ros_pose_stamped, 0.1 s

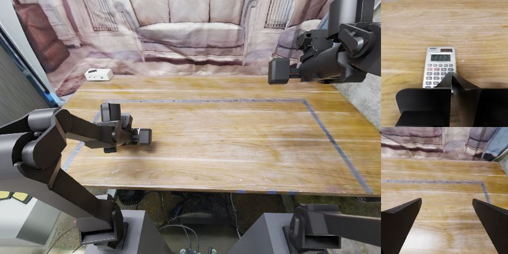R 350 -252 288, 76 -1 -65, 0 -100 1, 85. L 347 283 21, 66 0 -75, 0 -100 0, 0. Camera -97 27 547, 69 3 -72, 2 -100 -2
right_pose: {position: {x: 0.3505, y: -0.2519, z: 0.2884}, orientation: {x: 0.908, y: 0.002, z: 0.419, w: 0.007}}
right_gripper: {position: 0.0852}
left_pose: {position: {x: 0.3465, y: 0.2830, z: 0.0210}, orientation: {x: -0.937, y: 0.002, z: -0.350, w: 0.002}}
left_gripper: {position: 0.0000}

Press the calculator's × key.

right_pose: {position: {x: 0.3504, y: -0.2519, z: 0.2884}, orientation: {x: 0.908, y: 0.002, z: 0.419, w: 0.006}}
right_gripper: {position: 0.0860}
left_pose: {position: {x: 0.3446, y: 0.2826, z: 0.0286}, orientation: {x: -0.940, y: -0.004, z: -0.340, w: 0.001}}
